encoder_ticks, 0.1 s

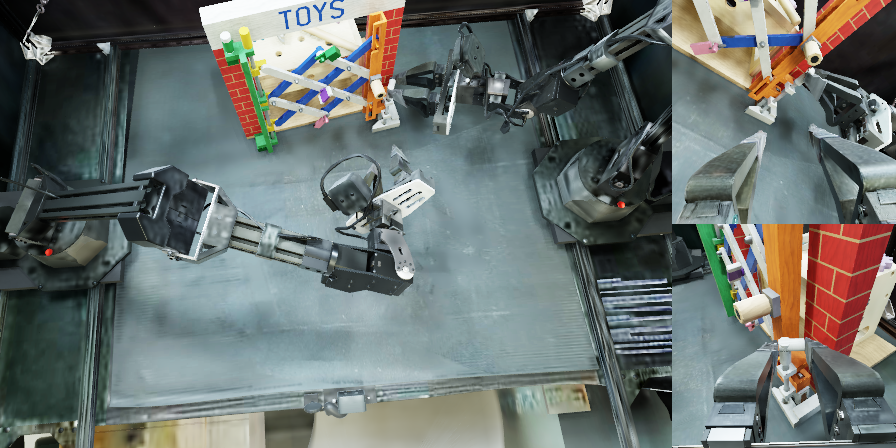R joints -39 6 65 -20 -64 9, 189 -121 122, 33 93 -16, 94 -34 -4, 21. L joints -16 57 -40 -107 -99 24, 54 -90 115, 97 -6 -25, 14 -70 70, 35. Camera -290 14 818, 32 -2 -95, -8 -100 -1
1605,2114,2792,1817,1322,2148,21,1867,2696,1597,826,923,2318,35

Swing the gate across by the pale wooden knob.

1612,2137,2794,1826,1302,2138,11,1867,2696,1597,826,923,2318,36
